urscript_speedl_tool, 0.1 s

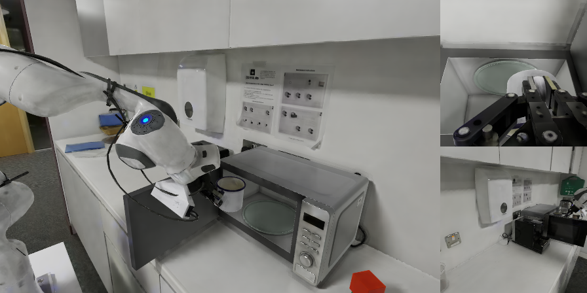R -3 372 616, 41 79 45, -72 -2 70, 14. Camera 576, 1 31 95, 100 -2 0

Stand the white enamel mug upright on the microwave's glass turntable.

speedl(in_tool([0.017, -0.043, 0.115, 0.00, 0.00, 0.00]), a=5)
rq_move(255)
